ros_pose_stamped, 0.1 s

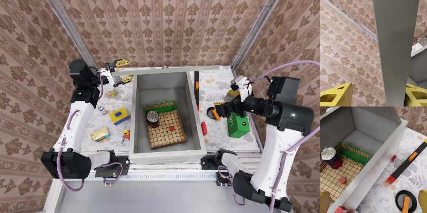R 200 -244 371, 64 52 -57, 63 -78 0, 93. L 321 147 422, 37 -93 2, -60 -26 -76, 45. Camera -108 3 845, 50 3 -87, 0 -100 -3
right_pose: {position: {x: 0.2005, y: -0.2440, z: 0.3705}, orientation: {x: -0.836, y: -0.296, z: -0.436, w: 0.156}}
right_gripper: {position: 0.0925}
left_pose: {position: {x: 0.3211, y: 0.1474, z: 0.4223}, orientation: {x: 0.362, y: -0.598, z: 0.705, w: 0.121}}
left_gripper: {position: 0.0447}

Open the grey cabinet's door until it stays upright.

right_pose: {position: {x: 0.2005, y: -0.2438, z: 0.3706}, orientation: {x: -0.835, y: -0.297, z: -0.435, w: 0.156}}
right_gripper: {position: 0.0930}
left_pose: {position: {x: 0.3767, y: 0.1539, z: 0.4363}, orientation: {x: 0.473, y: -0.517, z: 0.690, w: 0.182}}
left_gripper: {position: 0.0442}
